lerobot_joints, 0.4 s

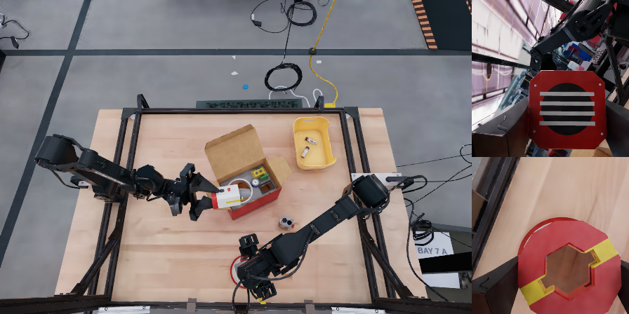R joints 32 124 96 -38 5 13, -260 -22 70, -14 40 -91, 95 32 0, 67. L joints -10 84 24 73 5 60, -80 66 265, -24 -95 22, -51 -7 -86, 48. Camera -299 -2 1032, 41 2 -91, 0 -100 -2
{"right_j1.pos": 32.3, "right_j2.pos": 123.8, "right_j3.pos": 96.4, "right_j4.pos": -38.3, "right_j5.pos": 5.4, "right_j6.pos": 12.8, "right_grip.pos": 84, "left_j1.pos": -9.6, "left_j2.pos": 83.9, "left_j3.pos": 23.9, "left_j4.pos": 72.6, "left_j5.pos": 4.5, "left_j6.pos": 60.5, "left_grip.pos": 60}

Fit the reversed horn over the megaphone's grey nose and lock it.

{"right_j1.pos": 32.4, "right_j2.pos": 122.7, "right_j3.pos": 97.3, "right_j4.pos": -40.1, "right_j5.pos": 6.3, "right_j6.pos": 12.2, "right_grip.pos": 32, "left_j1.pos": -6.9, "left_j2.pos": 79.6, "left_j3.pos": 23.9, "left_j4.pos": 67.3, "left_j5.pos": 9.0, "left_j6.pos": 58.0, "left_grip.pos": 6}
